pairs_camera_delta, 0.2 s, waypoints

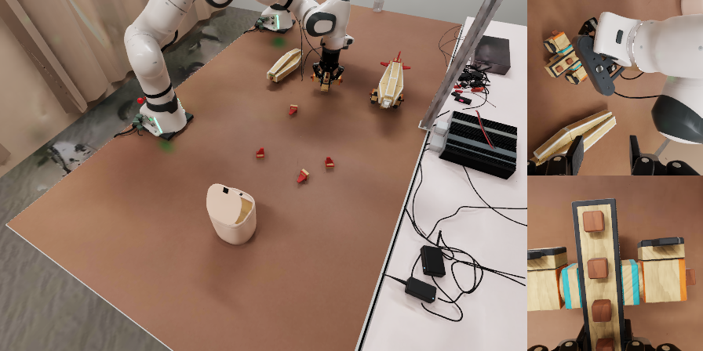R 284 -421 1313, 1 66 75, 95 22 -20, 32. L 344 -761 1200, -53 80 27, -53 -6 -85, 45. Camera 848, -3 -62 -78

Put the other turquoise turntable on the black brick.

R: position x=+9 y=-4 z=+4 rotation rx=+0.1 ry=+0.2 rz=-1.4 grip=-32 | L: position x=+0 y=+0 z=+0 rotation rx=+0.0 ry=+0.0 rz=-0.1 grip=-1
